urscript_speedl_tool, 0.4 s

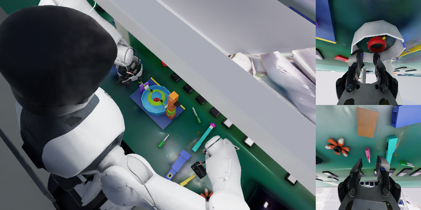R 260 1061 137, 9 99 6, -63 1 78, 41. L -149 1069 625, 8 96 25, -95 0 31, 27. Camera 1131, 0 94 35, 100 0 0

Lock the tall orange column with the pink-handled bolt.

speedl(in_tool([-0.001, -0.016, 0.023, -0.01, -0.15, -0.16]), a=5) # right
rq_move(169) # right
speedl(in_tool([0.000, 0.000, 0.000, 0.00, 0.00, 0.00]), a=5) # left
rq_move(199) # left
